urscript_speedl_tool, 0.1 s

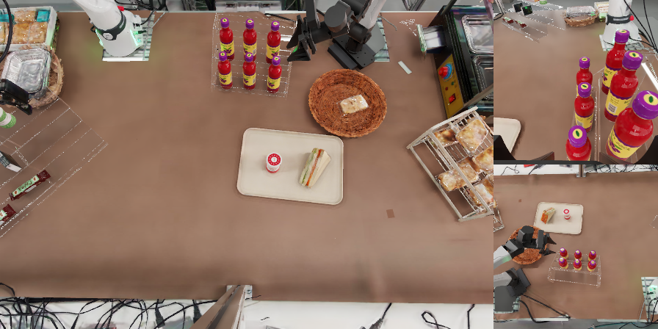R 137 829 692, -90 44 -1, 1 4 100, 53. Camera 1049, -1 94 33, 100 1 0

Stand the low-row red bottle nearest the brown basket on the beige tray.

speedl(in_tool([0.008, 0.000, -0.002, 0.01, 0.02, 0.03]), a=5)
rq_move(73)
